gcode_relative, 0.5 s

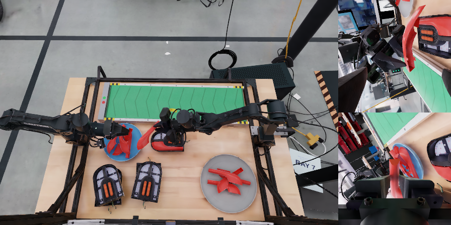R 24 65 149, 8 90 -44, -49 -35 -80, 17. L -11 194 188, -2 -97 -24, 17 24 -96, 79. Camera -299 3 1034, 41 1 -91, 1 -100 0

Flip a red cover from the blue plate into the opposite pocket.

T1 G91 G1 X2.6 Y-23.2 Z-13.5 A-11.9 B10.2 C-13.0 S12.3
T2 G91 G1 X0.0 Y0.0 Z0.0 A0.0 B0.0 C0.0 S79.8
